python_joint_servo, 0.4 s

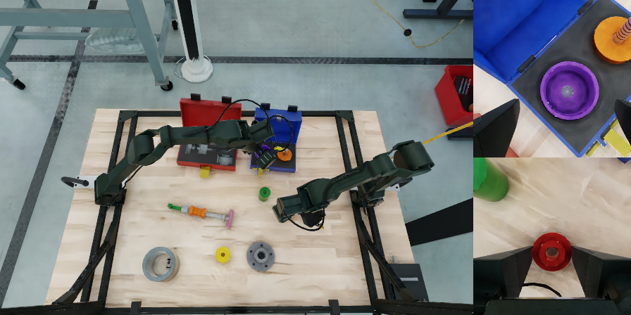R joints 15 91 46 -41 14 -106, -19 -200 25, 22 13 -97, 49 -87 -1, 44. L joints 14 133 116 -45 -12 -21, 172 -79 92, 31 -40 -86, -79 -62 0, 73. Camera -304 10 1007, 43 -1 -90, 0 -100 1
right.servo_j([0.255, 1.587, 0.799, -0.716, 0.248, -1.847])
right.gripper.move(0.044)
left.servo_j([0.253, 2.327, 2.033, -0.779, -0.204, -0.366])
left.gripper.move(0.073)

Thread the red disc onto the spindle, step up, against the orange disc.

right.servo_j([-0.027, 1.447, 0.904, -0.896, 0.194, -1.689])
right.gripper.move(0.000)
left.servo_j([0.241, 1.895, 1.446, -0.620, -0.148, -0.256])
left.gripper.move(0.074)
